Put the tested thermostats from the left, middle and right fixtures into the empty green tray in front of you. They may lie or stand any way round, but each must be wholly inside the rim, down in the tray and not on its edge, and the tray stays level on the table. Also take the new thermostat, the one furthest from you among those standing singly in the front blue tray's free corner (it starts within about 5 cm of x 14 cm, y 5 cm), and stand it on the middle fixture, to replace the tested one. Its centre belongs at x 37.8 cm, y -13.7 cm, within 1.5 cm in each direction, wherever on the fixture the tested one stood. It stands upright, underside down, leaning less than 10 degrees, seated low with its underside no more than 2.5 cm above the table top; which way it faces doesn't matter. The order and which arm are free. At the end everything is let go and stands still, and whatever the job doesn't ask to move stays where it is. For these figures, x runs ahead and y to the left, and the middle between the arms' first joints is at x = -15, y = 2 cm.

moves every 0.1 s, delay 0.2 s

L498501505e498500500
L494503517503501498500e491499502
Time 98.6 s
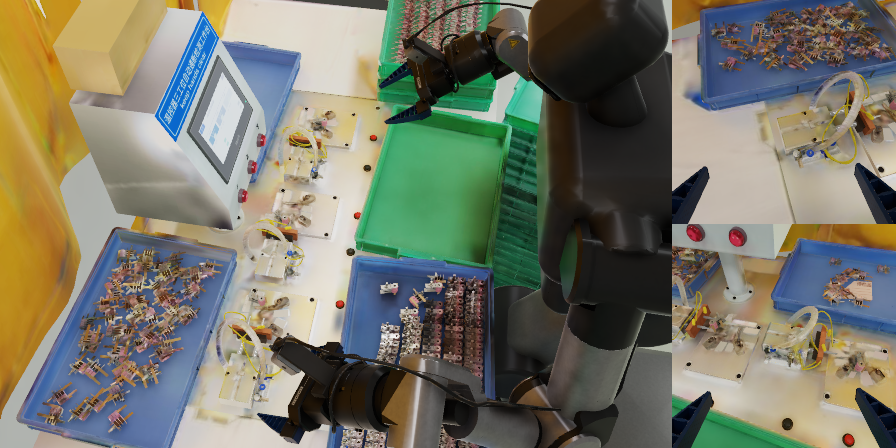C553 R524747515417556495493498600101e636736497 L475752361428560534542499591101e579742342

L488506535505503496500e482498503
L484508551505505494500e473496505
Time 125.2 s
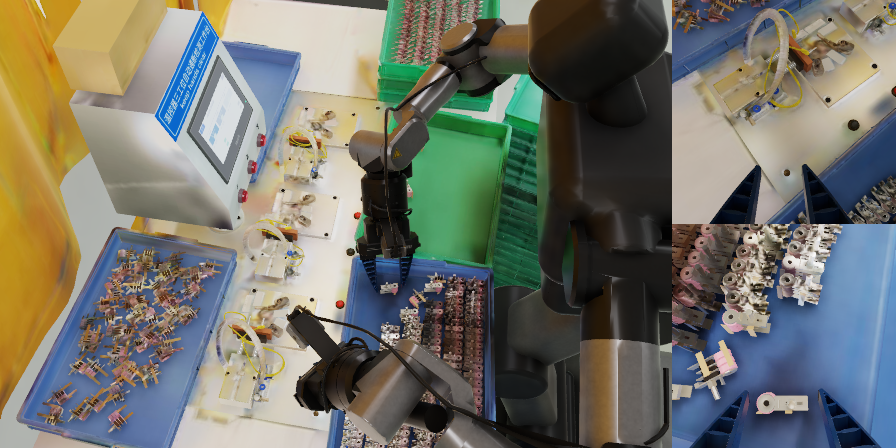C553 R526794429508582443401500485042e565716513 L487756368457579544571500570028e572702304

R501501500500500500464
R501501500501500500465
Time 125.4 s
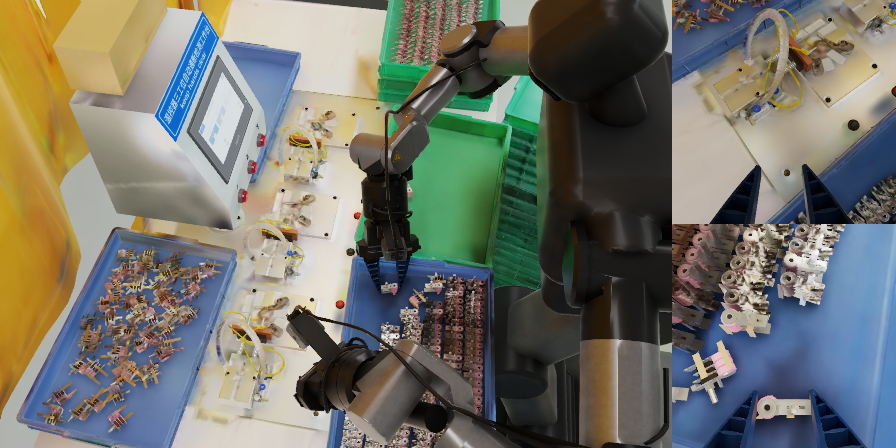C553 R526794429509582443401500485035e565716513 L487756368457579544571500570028e572702304

R501501500500500500465
R501483500
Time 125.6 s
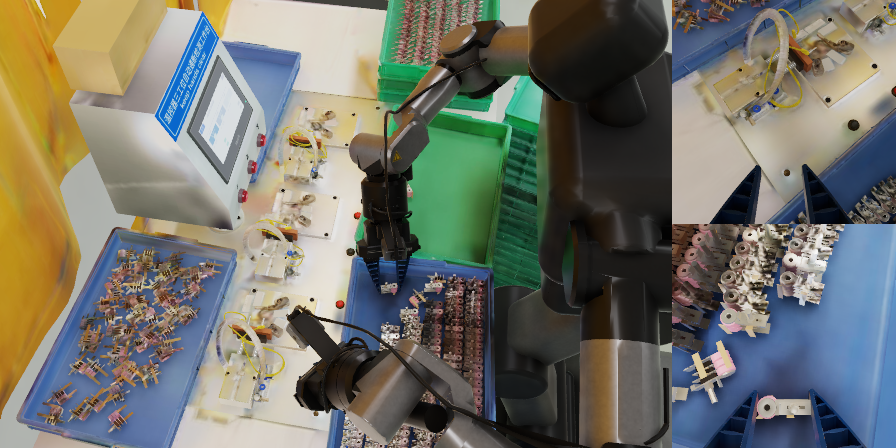C553 R526794429508582443401500485035e565716513 L487756368457579544571500570028e572702304

R501465501
R488460514500506501490
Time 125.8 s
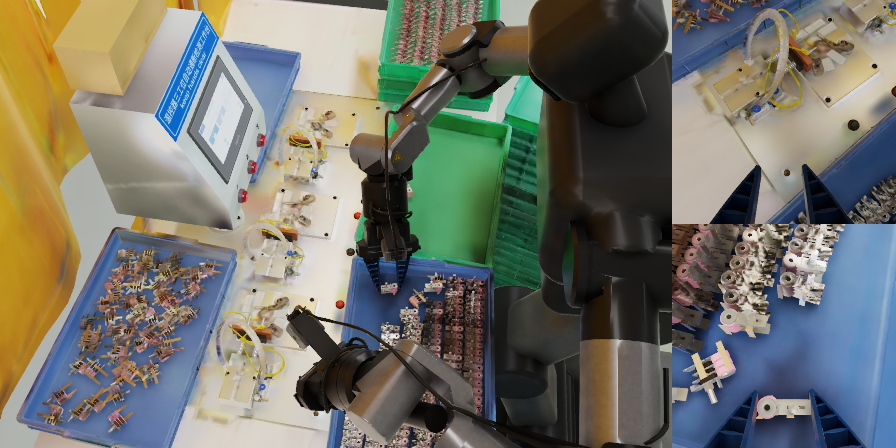C553 R527792429509582443401501485035e565715514 L487756368457579544571500570028e572702304

R479466528501513501490
R475472536501516501490
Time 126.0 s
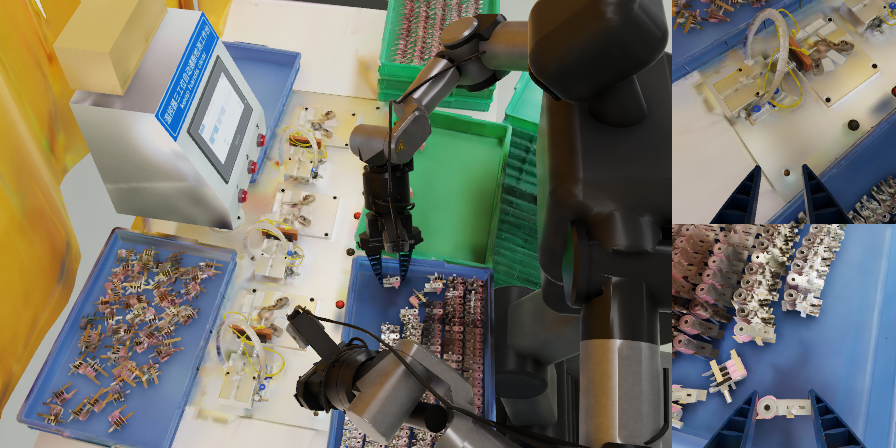C553 R524782433505582442400501492035e565710518 L487756368457579544571500570028e572702304

R475472536500515501490
R476474536500515501490
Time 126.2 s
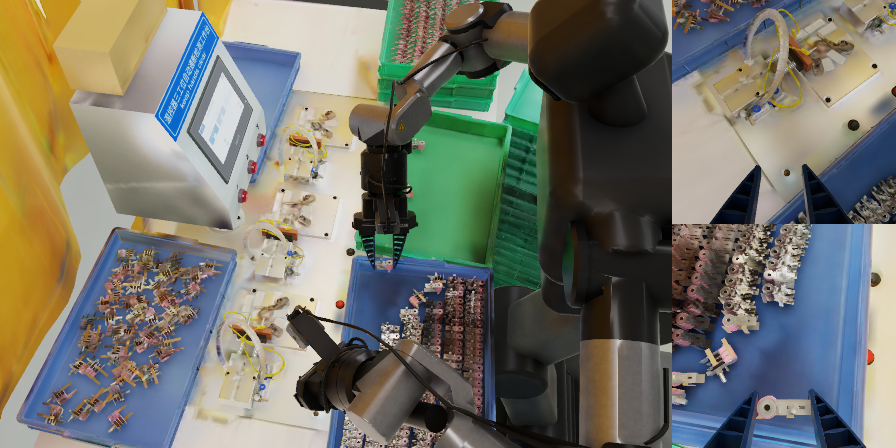C553 R519776440498582443400501504035e568706523 L487756368457579544571500570028e572702304

R476475535501515501490
R487485521500509500490
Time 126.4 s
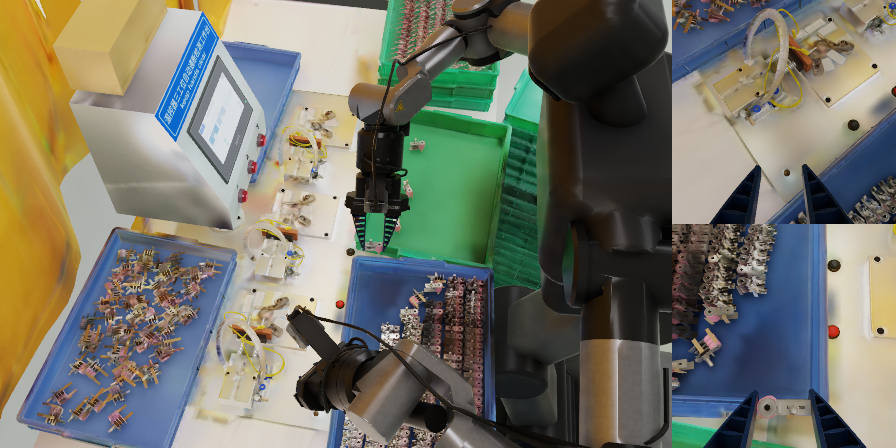C553 R514771447492582443401500515035e570702527 L487756368457579544571500570028e572702304

R496495506
hold
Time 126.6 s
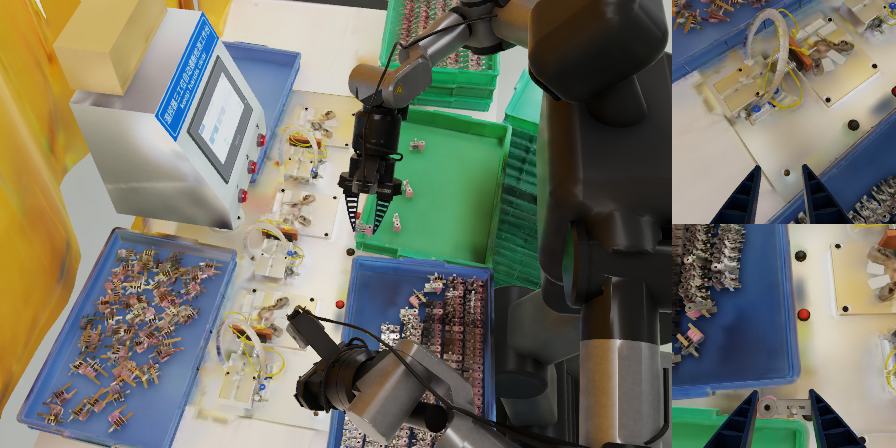C553 R511768451489582444402500520035e571701528 L487756368457579544571500570028e572702304

hold
hold
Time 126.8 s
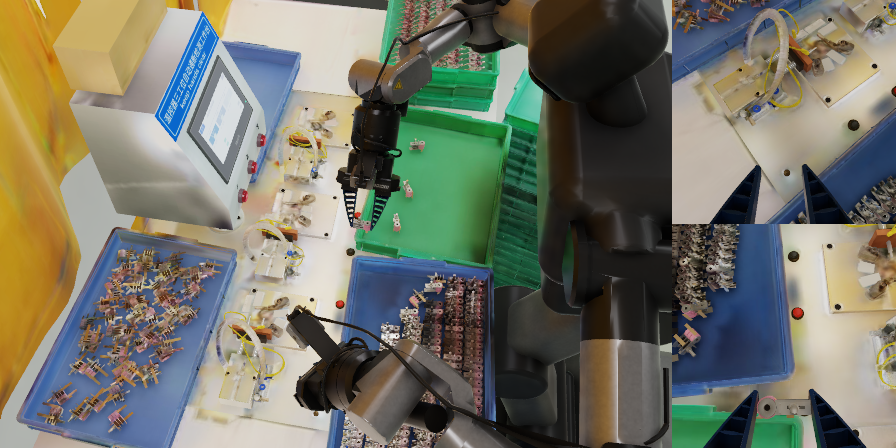C553 R511768451489582443402500520035e571700529 L487756368457579544571500570028e572702304

R496501502e499500499
R486504507500504500490e497502497
R472509513500509500490e494504495
R461513519499512500490e492505492
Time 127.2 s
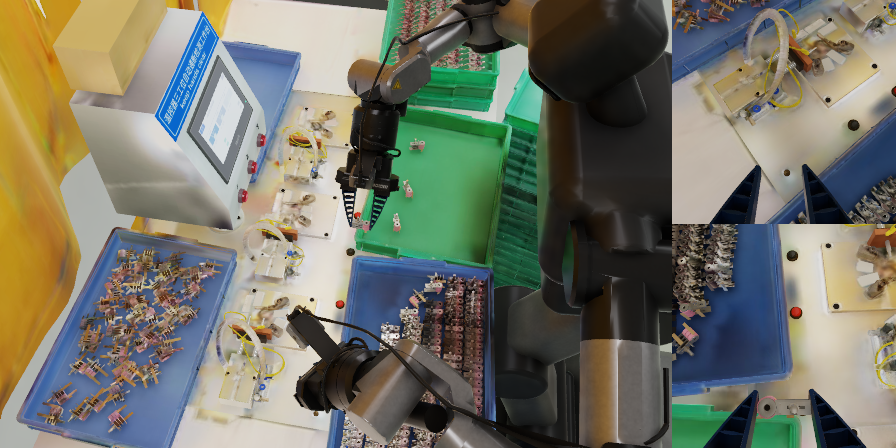C553 R507770453486582444403500524035e571701528 L487756368457579544571500570028e572702304

R455516525499514500490e490506489
R453519531500516500490e489507488
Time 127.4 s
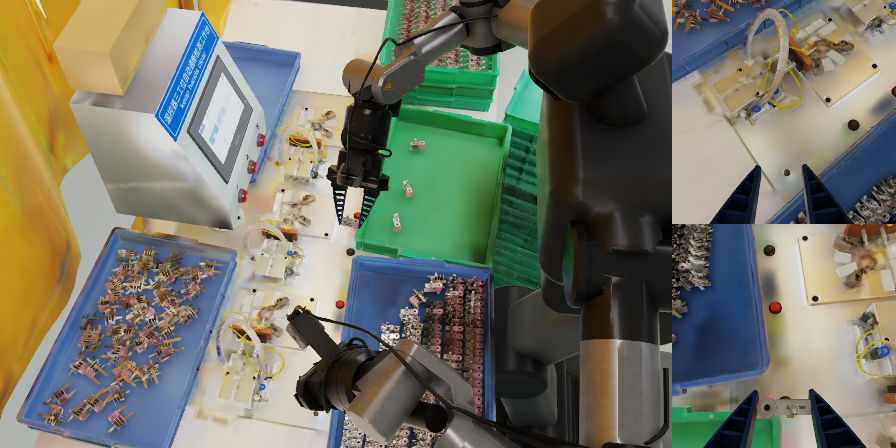C553 R501772456483581444405500531035e569702526 L487756368457579544571500570028e572702304

R455520535500517500490e489507487
R460521537500517500490e489507487
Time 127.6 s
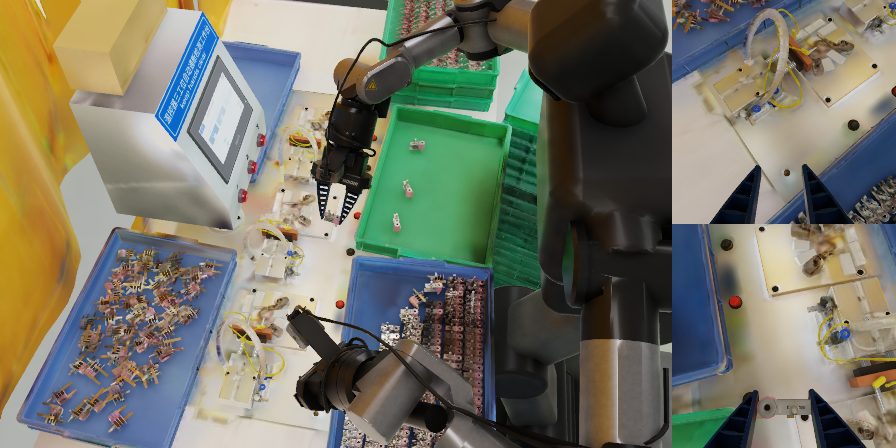C553 R489777465474581447410500544035e567704523 L487756368457579544571500570028e572702304

R466520536501516500490e490506487
R474518532501513499490e491505488
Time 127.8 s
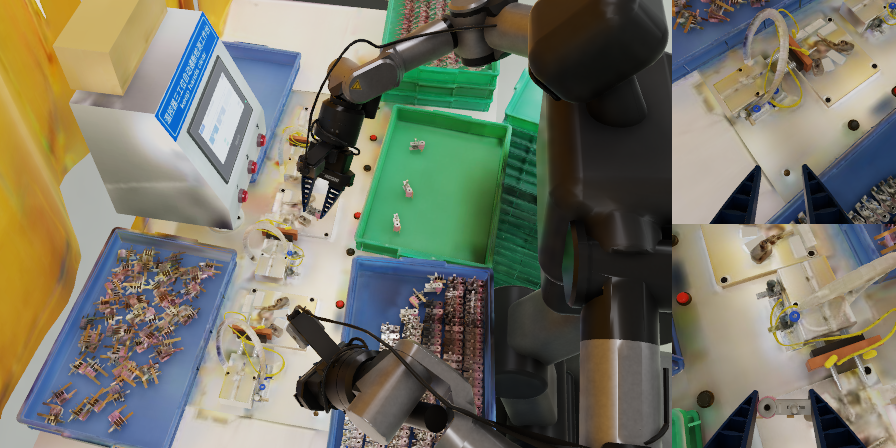C553 R481781473468581451417500555035e565705521 L487756368457579544571500570028e572702304

R481513525501509499490e492503490
R489507516501506500490e495502494
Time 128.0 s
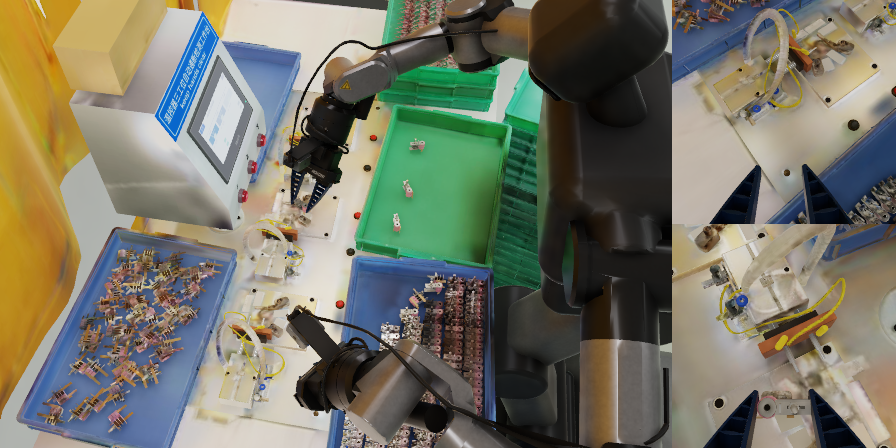C553 R477784478465582454421500561035e563706519 L487756368457579544571500570028e572702304

R495502505e499501498
hold
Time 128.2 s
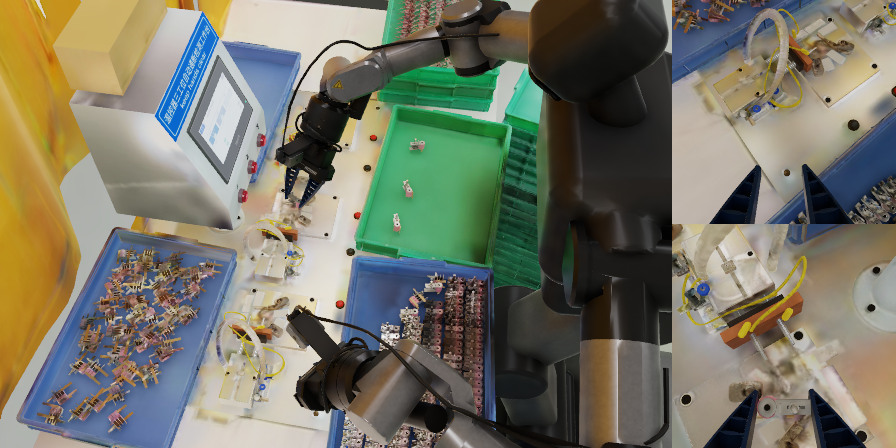C553 R475786481463582456424500564035e562706518 L487756368457579544571500570028e572702304

hold
hold
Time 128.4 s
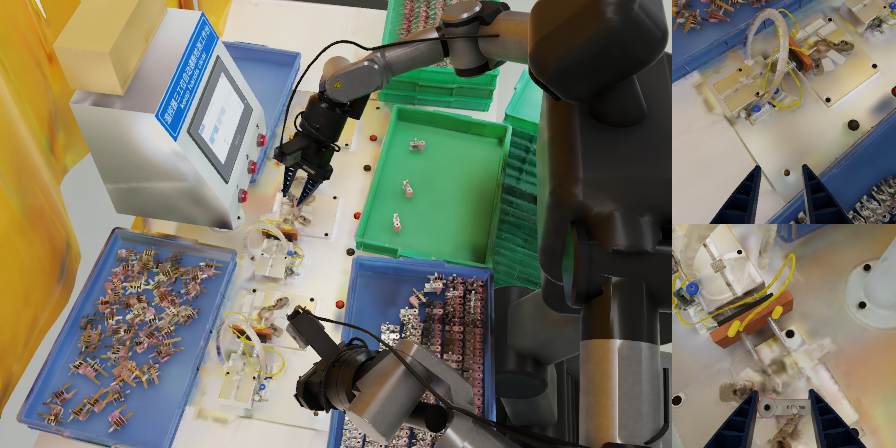C553 R474786481463582457424500565035e562707518 L487756368457579544571500570028e572702304

hold
R498504499
R496508497
R496510496
